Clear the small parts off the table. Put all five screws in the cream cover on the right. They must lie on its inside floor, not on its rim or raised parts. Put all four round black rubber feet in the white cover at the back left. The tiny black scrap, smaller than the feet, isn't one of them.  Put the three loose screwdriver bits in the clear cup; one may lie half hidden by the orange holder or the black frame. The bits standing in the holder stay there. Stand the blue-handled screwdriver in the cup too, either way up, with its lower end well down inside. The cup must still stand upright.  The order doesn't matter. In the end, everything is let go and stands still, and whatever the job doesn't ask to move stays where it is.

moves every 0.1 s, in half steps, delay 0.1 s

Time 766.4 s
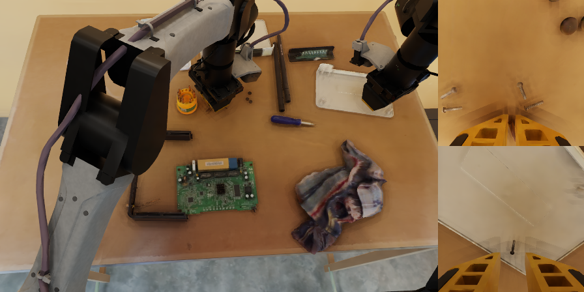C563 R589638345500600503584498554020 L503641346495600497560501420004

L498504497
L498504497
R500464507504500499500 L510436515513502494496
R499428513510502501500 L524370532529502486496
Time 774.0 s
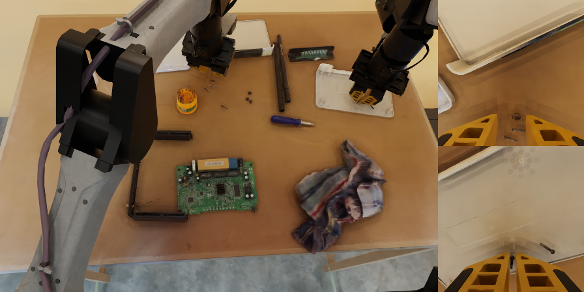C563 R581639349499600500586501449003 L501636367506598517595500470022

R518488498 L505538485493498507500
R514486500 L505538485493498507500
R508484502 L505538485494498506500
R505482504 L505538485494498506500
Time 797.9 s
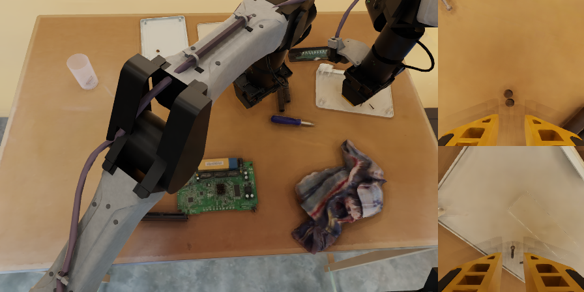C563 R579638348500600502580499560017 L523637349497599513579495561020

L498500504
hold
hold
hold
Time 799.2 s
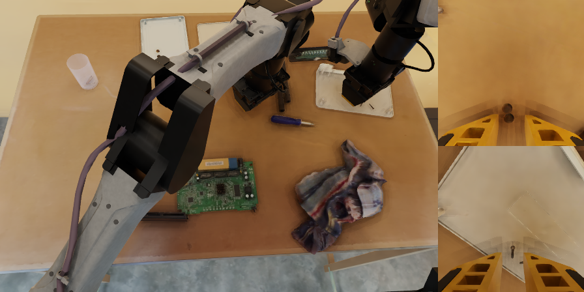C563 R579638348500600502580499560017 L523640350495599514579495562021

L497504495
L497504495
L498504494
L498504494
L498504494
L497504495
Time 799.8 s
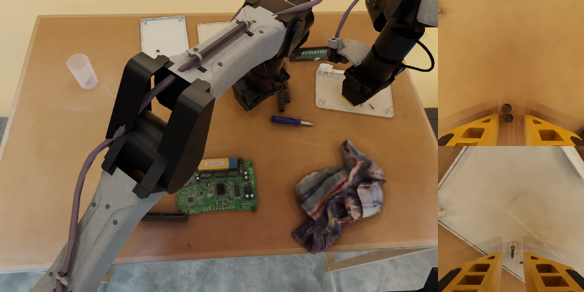C563 R579638348500600502580499560017 L523640350496599514579495562021

L497504495
L497504495
L498504494498502501485
L498504494498502501485
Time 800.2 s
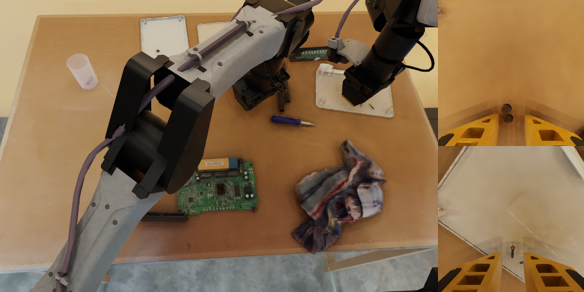C563 R579638348500600502580499560017 L523640350495599515579495562011

L498504494498500501495
L498504494
R501500502500500500508 L498504494
R501500502500500500508 L497504495
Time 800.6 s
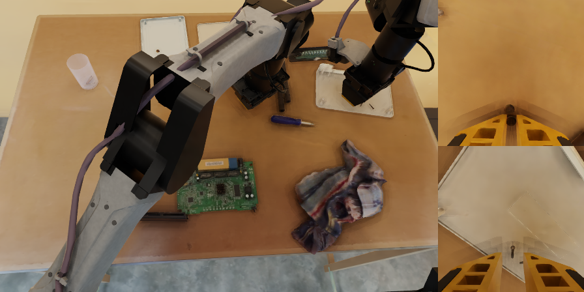C563 R579638348500600502580499560021 L523641350495599515579494562007

L497504495
L498504494
L498504494
L498504497
L507432507509500492500
L518360519522502483500
L507332522524502482500
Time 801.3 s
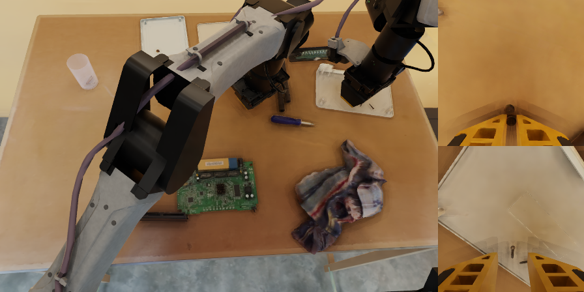C563 R579638348500600502580499560024 L522640350495599515579494562007

L500312526528502481500
R498464508507498500500 L457348543524506486500
R498428516513498501500 L407398559517508496500
R467412519514490503500 L364434578515512505500
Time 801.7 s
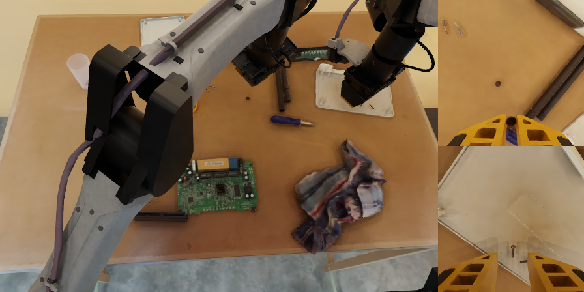C563 R579636347500600501580500561024 L519619355502597525578483560007

R436410526516480506500 L350452589518516505500
R386444523509464511500 L356454590522524505500
R345478516502450513500 L364446588526528502500
R324492516502440518500 L372466589524530503500
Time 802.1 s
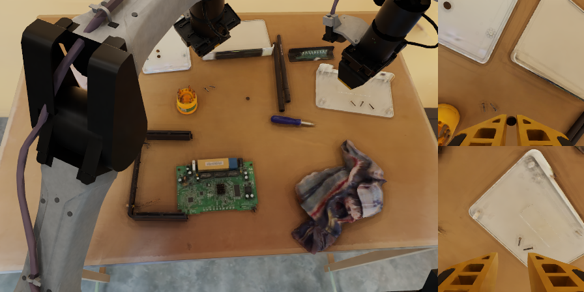C563 R566623352497600509570496571024 L493619372500594533580480557007

R320508514502434521500 L376490592521530503500
R325518510502430521500 L395498581518526502500
R325516510506428520500 L413508572516524502500
R322522510508428519500 L447524554510522501500
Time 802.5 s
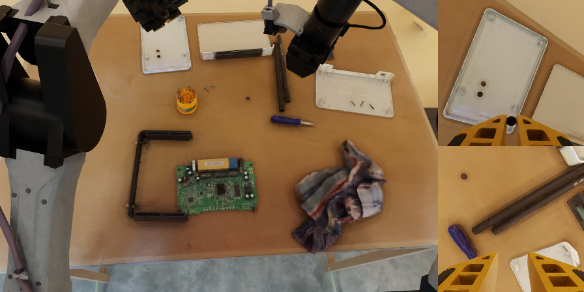C563 R538621356485598512542496591024 L471619386500590544584476549007

R320530506508430519500 L470526541507518500500
R333550505508440516500 L489538519500516500500
R350568501506450513500 L496546508494512499500
R395578497500466507500 L497556499492510498500
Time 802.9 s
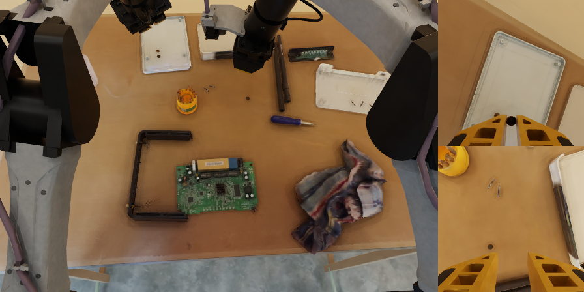C563 R512624359474596513512490599024 L467626390502590544586477545007

R430582499496478505500 L497568495490506499500
R463574495494488502500 L497554495492506498500
R478566495494494502500 L497536495493504497500
R482548490494494502500 L497516499496504498500
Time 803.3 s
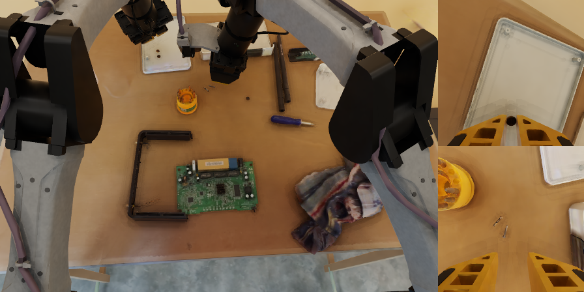C563 R505632360472595512505489599024 L467634389502591540587479545007

R487546484491494501500 L496508501
R488546482490494499500 L497506502
R488544482490494499500 L497506502
R488540482491496501500 L497504502
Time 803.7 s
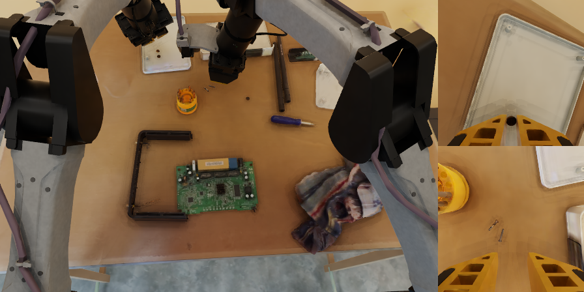C563 R505633360472595512505489599024 L467635389502592540587479544007

R488540482491496501500
R491536482490496499500 L502490506
R491522489496496501500 L503488505
R493510497 L502492503
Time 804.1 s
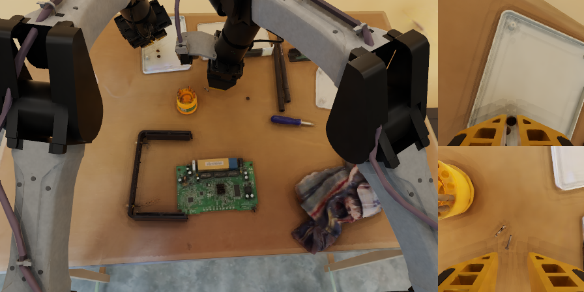C563 R504638358472596507503493600024 L466635389503592539587478543007

hold
R499496503
R499496503
R501496502
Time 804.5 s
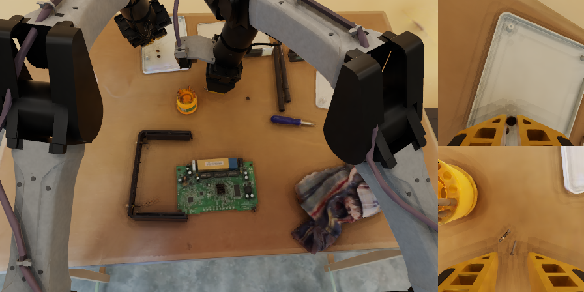C563 R503638358471596507503493600024 L466635389503592539587478543007

R501498502
hold
R503496501
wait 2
R501496502
R501496502
R501496502
R501496502
R501494502
R501496502
R501494502
R502500499493508500500
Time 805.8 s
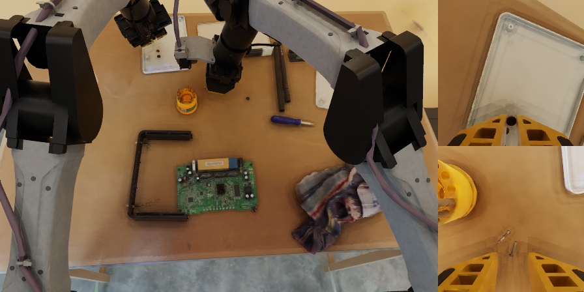C563 R503639357471596507502494600024 L466635389503592539587478543007

R502506499488514501500
R499510503491514501500
R499526503492512503500
R502534499491510501500
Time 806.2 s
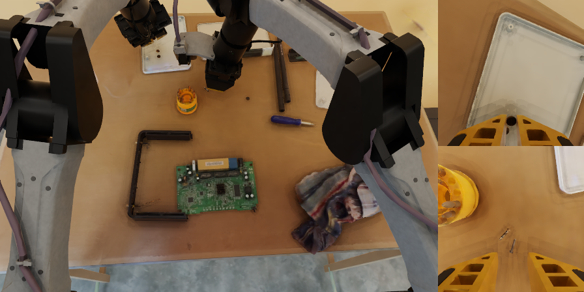C563 R503637357471595507505495600024 L466635389503592539587478543007

R503536498492508498500
R504536495492506498500
R505538497492506498500
R505536497492506498500
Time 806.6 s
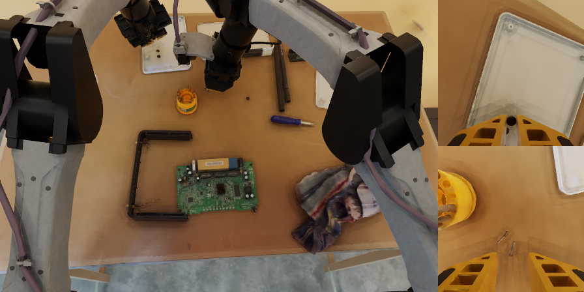C563 R503638357471595507506495600024 L466635389503592539587478543007

R505532497492506498500
R505532497492506498500
R505532497492506498500
R505532497492506498500
R505532497492506498500
R502526496494504499500
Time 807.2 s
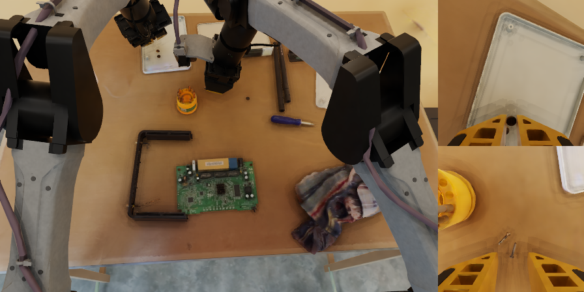C563 R503640357471596505507497600024 L466635389503592539587478543007

R501516497
R500504500
hold
hold
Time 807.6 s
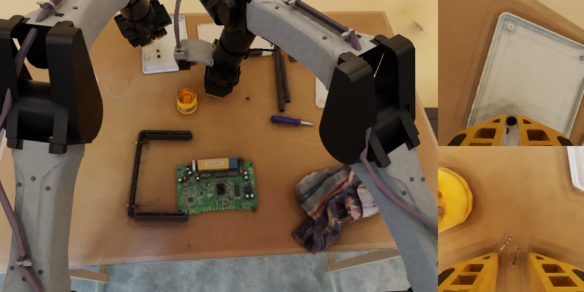C563 R503642357471596505508498600024 L466635389503592539587478543007

R504502499 L500498500500500500517
R509502499 L500498500500500500517
R509506499 L500498500500500500509
R509510499
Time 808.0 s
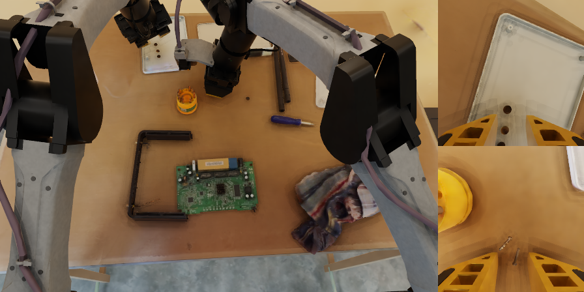C563 R503642357470595504508498600024 L466635389503592540587478543022

R509508499498500497476
R509508499499500496476
R510508501499500496494
R510508501
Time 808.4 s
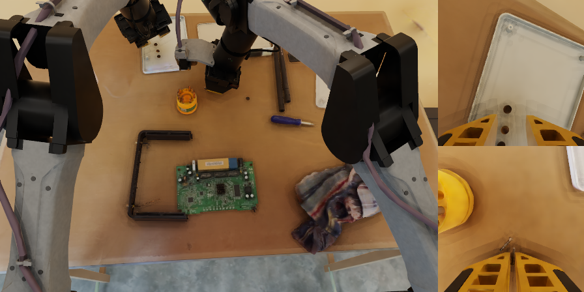C563 R502642357469595504508498600003 L466635389503592539587478543022

R510508501
R510508501
R510508501
R510508501
R510508501
R510508501
R510508501
R510508501
R510508501
R510508501
R508508502
R500442507511500502498
R492378513521500510498
R500338514525504512498
R506300520528508517498
R557322510517520508498 L501462504504500499500
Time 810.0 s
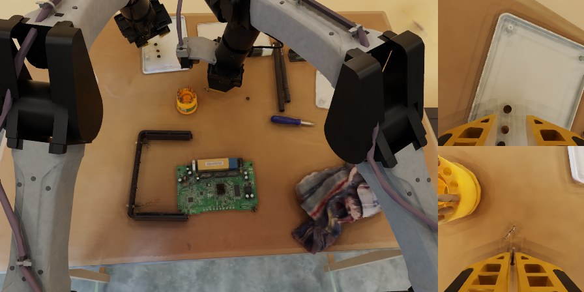C563 R505634355471596505509498600003 L466635389503592539587478543022

R607368499503532498498 L502426506509502499500
R654414490493548490498 L529408490508504502500
R670446486493558486498 L557406467503508505500
R674458484495566484498 L596418439496514508500
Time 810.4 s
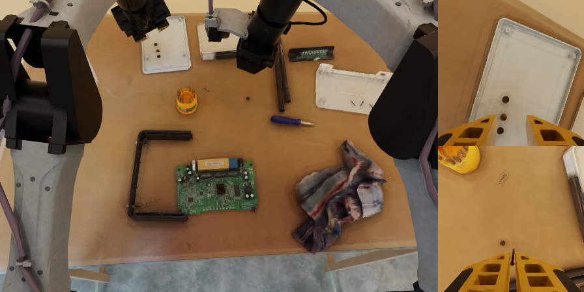C563 R527624353479598504530503595003 L468628386503593536588480543022

R667454488502568484498 L632430425495520511500
R663456493509568485498 L647444417493524512500
R666464494512566485498 L642458414493524512500
R648476496513554487498 L632494413489522512500
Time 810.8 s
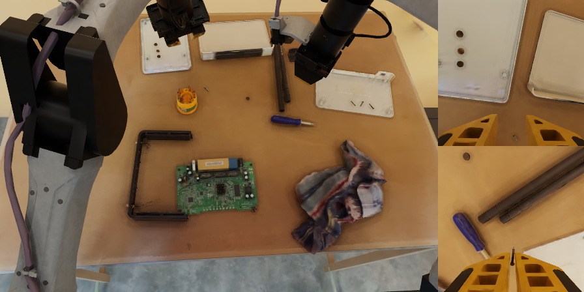C563 R555625349491600503561503579003 L493621371504596528595488529022

R630486498513544487498 L627518413487520513500
R592494502513528491498 L620534421489516512500
R563498504513518494498 L611554429488514510500
R533500507512508497498 L572582450486506512500
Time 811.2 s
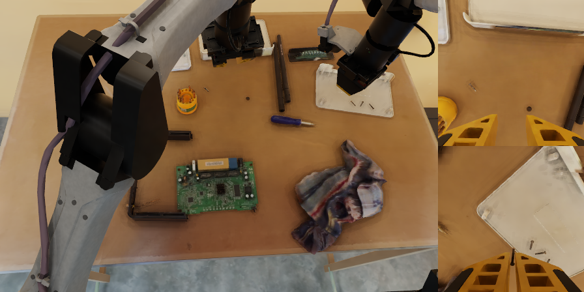C563 R574631347498600503575500566003 L516621357504598522598493516022

R517502508511504498498 L537598469484500513500
R509518503504502499498 L509586485489496512500
R506536498497500499498 L493570493492494510500
R503528498 L491552497496496508500
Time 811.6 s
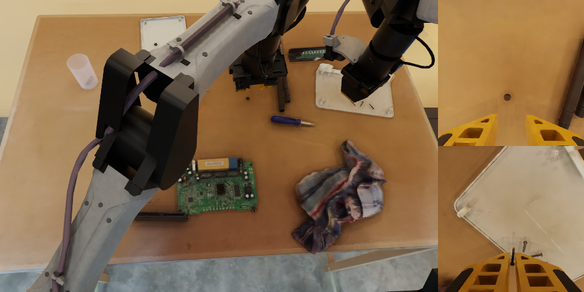C563 R576636347499600502577499564003 L522632353501599516599497515022

R502514499 L487552494494496509500
R500494507 L486552493494496509500
R501486512509500499498 L488554493494498509500
R501484512509500499498 L486556490494498509500
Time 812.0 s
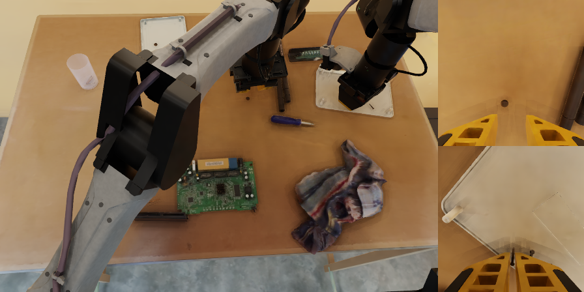C563 R576640346499600499577501564003 L522634353501599516599496515022

R500486507507500500498 L487554492494498509500
R499484506 L483552489492498510500
R499484506 L486544493494498509500
R501484504 L487544492494498509500
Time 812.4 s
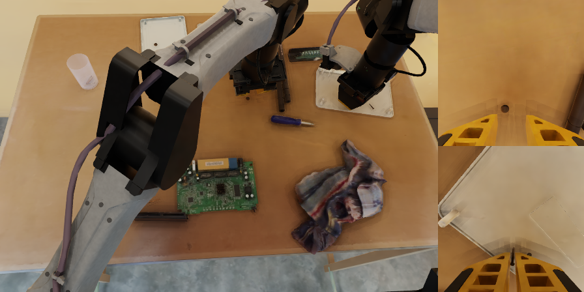C563 R576640346500600500577500564003 L522636353501599516599497515022

R501484504 L487544492494498509500
R501486504 L487544492494498509500
R499492503 L487544492494498509500
L486544493494498509500
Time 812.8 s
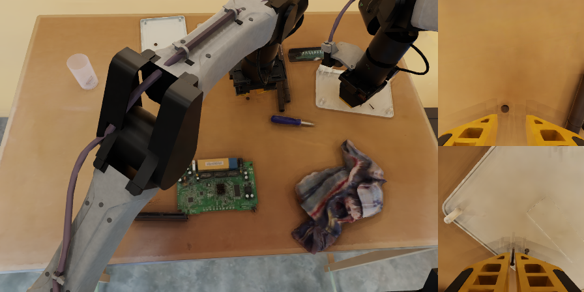C563 R576638346500600502577499564003 L522636353501599516599497515022

L487540492496498508500
L491526494497498507500
L495508496
L494504499
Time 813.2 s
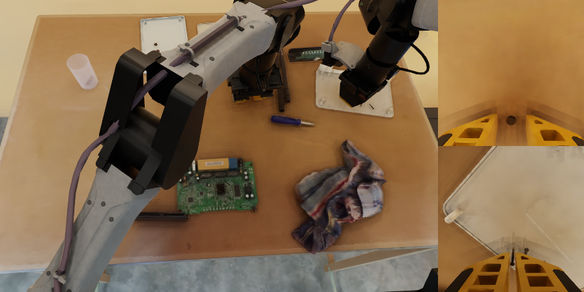C563 R576638346499600502577499564003 L521641352498599514599500516022

L494504499
R500500500500500500514 L494504499499500503483
R500500500500500500509 L496504501499500503483
R500500500500500500505 L497504499498500501495
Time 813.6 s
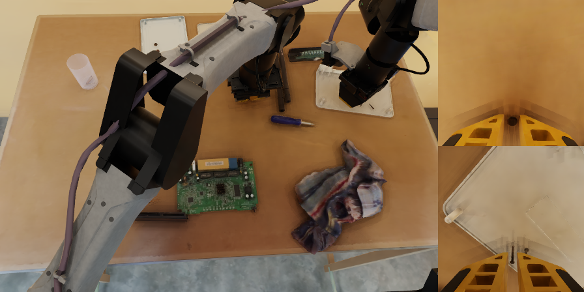C563 R576638346499600502577499564013 L521641353497599514599500516007

L499504498
L499504498
L499504498
L508432512512500492500
L517358522525500483500
R500464507506500501500 L509330528528498481500
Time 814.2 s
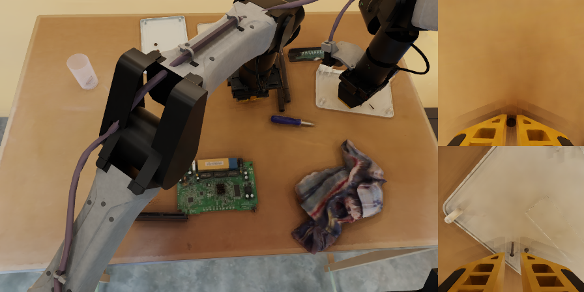C563 R576638346499600502577499564012 L520640352496599513599501516007

R497430514510500501500 L499306534533494478500
R466412518511500502500 L458330556533480478500
R436410526513498506500 L411370573529468483500
R388440526508498509500 L371402599530452480500
